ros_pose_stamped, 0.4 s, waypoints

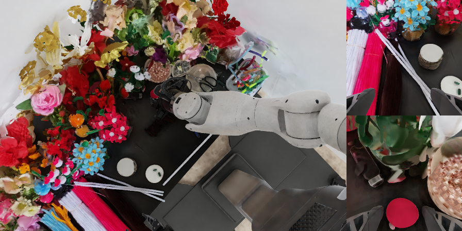R 452 -48 24, 59 11 -80, 17 -98 -1, 44. L 223 283 164, 70 -7 -72, -9 -100 0, 61. Camera 305 36 1269, 5 -5 -100, -75 -67 0
right_pose: {position: {x: 0.4523, y: -0.0476, z: 0.0235}, orientation: {x: -0.944, y: -0.082, z: -0.317, w: 0.031}}
right_gripper: {position: 0.0442}
left_pose: {position: {x: 0.2233, y: 0.2832, z: 0.1639}, orientation: {x: 0.925, y: -0.044, z: 0.376, w: 0.018}}
left_gripper: {position: 0.0609}

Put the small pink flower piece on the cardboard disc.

right_pose: {position: {x: 0.4569, y: -0.0461, z: 0.0164}, orientation: {x: -0.944, y: -0.085, z: -0.317, w: 0.030}}
right_gripper: {position: 0.0438}
left_pose: {position: {x: 0.2231, y: 0.2838, z: 0.1637}, orientation: {x: 0.926, y: -0.044, z: 0.376, w: 0.018}}
left_gripper: {position: 0.0620}
